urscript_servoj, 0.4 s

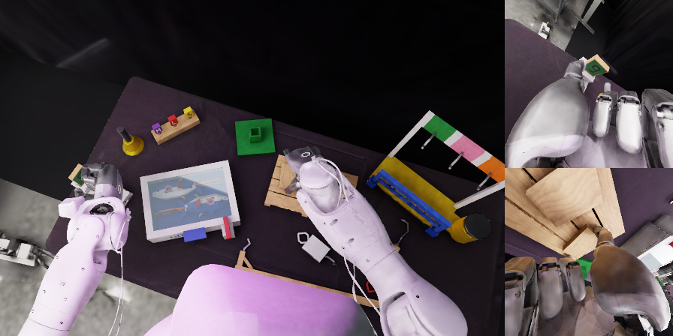R joints 66 -17 15 68 -119 32 -18, 524 13 45, -2 0 -100, -98 -18 2, 77, tips -63 -51 198, -61 -143 198, -27 -77 97, -7 -80 91, 11 -88 81. L joints -18 -37 104 117 126 25 28, 343 514 130, 17 92 -35, 98 -19 -1, 61, tips -56 60 196, -55 131 197, -27 77 97, -6 80 92, 12 87 83. Camera 179 28 1032, 32 10 -94, 28 -96 0
servoj([1.1591, -0.2990, 0.2532, 1.1928, -2.0832, 0.5509, -0.3101]) # right
rq_move(47) # right
set_thumb([-0.063, -0.051, 0.198]) # right
set_index([-0.061, -0.143, 0.198]) # right
set_middle([-0.027, -0.077, 0.097]) # right
set_ring([-0.007, -0.080, 0.091]) # right
set_little([0.011, -0.088, 0.081]) # right
servoj([-0.3218, -0.6439, 1.8096, 2.0391, 2.2072, 0.4423, 0.4899]) # left
rq_move(94) # left
set_thumb([-0.056, 0.060, 0.196]) # left
set_index([-0.055, 0.131, 0.197]) # left
set_middle([-0.027, 0.077, 0.097]) # left
set_ring([-0.006, 0.080, 0.092]) # left
set_little([0.012, 0.087, 0.083]) # left

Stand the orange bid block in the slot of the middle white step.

servoj([1.1555, -0.3023, 0.2516, 1.1955, -2.0847, 0.5446, -0.3103]) # right
rq_move(187) # right
set_thumb([-0.061, -0.055, 0.199]) # right
set_index([-0.059, -0.139, 0.199]) # right
rq_move(86) # left
